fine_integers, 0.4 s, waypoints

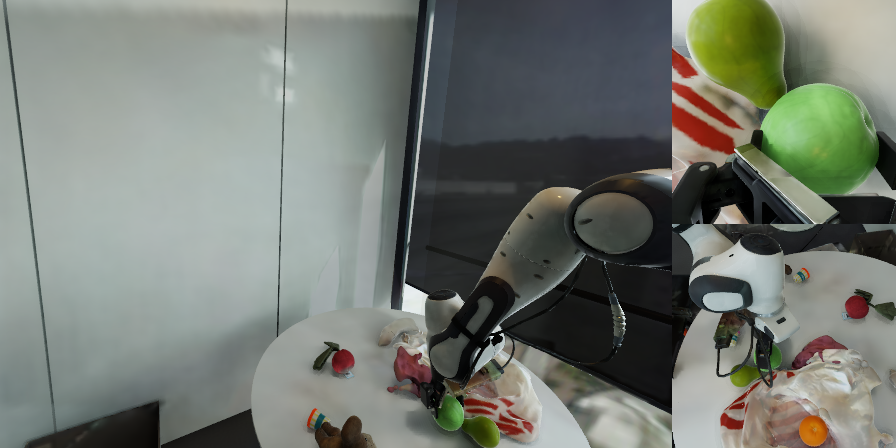R 513 -8 50, -1 -20 -98, 2 98 -20, 80. Camera 2 529 639, 94 -32 -14, -32 -95 7
51312,-817,5031,-334,-31130,3157,7967

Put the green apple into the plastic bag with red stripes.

51321,-788,20768,-79,-30888,3349,3985
